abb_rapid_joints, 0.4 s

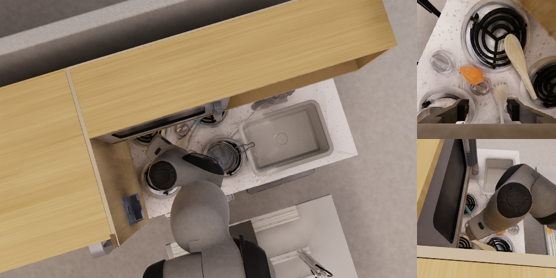R joints 4 17 -11 -151 -64 173 -23, 406 -1 71, 14 -17 -97, 82 58 2, 53. Camera 348 -59 1348, 7 -2 -100, -29 -96 0
MoveAbsJ [4.3,16.8,-10.6,-151.3,-63.6,173.1,-22.8], vmax, fine, tool0;
g_MoveTo 52.8;

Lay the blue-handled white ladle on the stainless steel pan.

MoveAbsJ [3.9,20.6,-10.0,-147.1,-64.7,173.7,-25.5], vmax, fine, tool0;
g_MoveTo 52.5;
